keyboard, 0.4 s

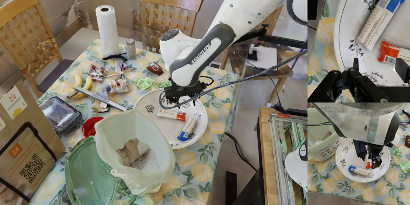R 142 798 664, 27 96 -10, -96 27 0, 63. Camera 902, 0 76 65, 100 0 0

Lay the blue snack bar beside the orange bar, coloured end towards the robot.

> d2 f11 s30 i2 e12 x5
